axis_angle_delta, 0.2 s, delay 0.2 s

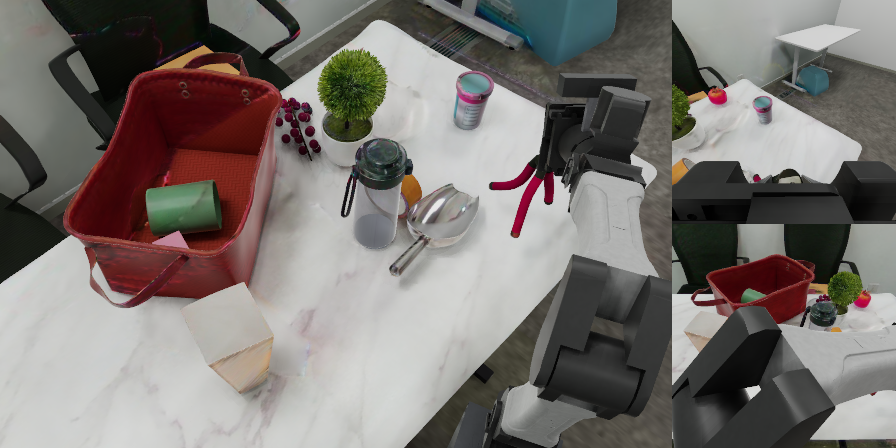R 76 -416 195, 34 -81 -47, -92 -39 1, 37. Camera 110 318 912, 24 -53 -81, -91 -42 0

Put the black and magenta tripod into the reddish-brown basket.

position: 2.0 1.8 10.8; rotation: 0.12 0.02 0.99 22.1; gripper: 0.0
